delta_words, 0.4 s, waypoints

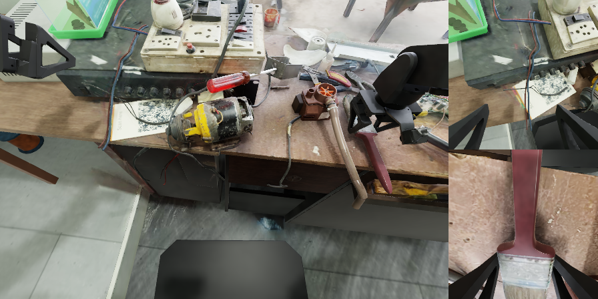R 334 391 279, 0 100 -6, -100 0 -2, 57. L -292 209 297, 21 74 64, 95 0 -31, 79. Base. Camera 410, 0 87 49, 100 0 0

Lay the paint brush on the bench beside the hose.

R down 1 away 2 tipaway 0 close 10 L tipaway 0 open 1 B500500500
